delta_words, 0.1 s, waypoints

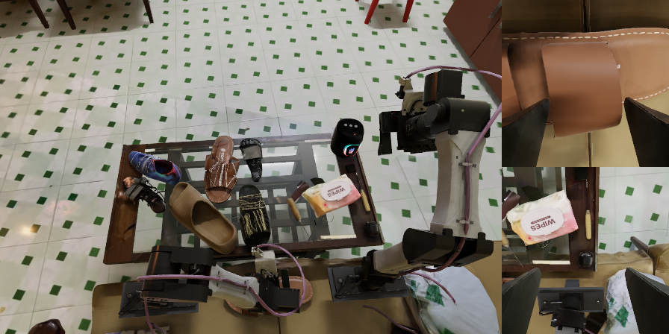R 376 656 430, -2 89 46, 100 -1 6, 83. L 64 1009 118, 22 91 35, 97 -25 4, 76. Camera 964, 0 87 50, 100 1 0

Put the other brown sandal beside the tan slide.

R left 1 tipaway 0 close 1 L up 3 tipaway 0 close 57
